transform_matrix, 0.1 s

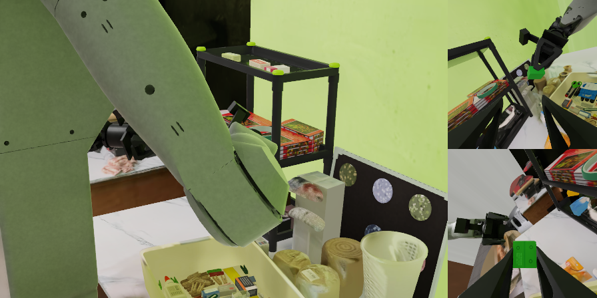R 400 68 315, 11 96 -27, 74 -26 -62, 33. L 360 176 312, 63 -78 7, -69 -59 -42, 58. Camera -230 -984 743, 51 79 -34, 84 -55 0
right matrix: 0.663 0.741 0.110 0.400 0.135 -0.263 0.955 0.068 0.737 -0.618 -0.274 0.315; gripper: 0.033
left matrix: -0.366 -0.689 0.625 0.360 -0.210 -0.593 -0.777 0.176 0.906 -0.416 0.072 0.312; gripper: 0.058

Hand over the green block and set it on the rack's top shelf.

right matrix: 0.711 0.685 0.157 0.408 0.049 -0.270 0.962 0.088 0.701 -0.676 -0.226 0.328; gripper: 0.023
left matrix: -0.407 -0.693 0.595 0.364 -0.211 -0.562 -0.800 0.162 0.889 -0.451 0.082 0.319
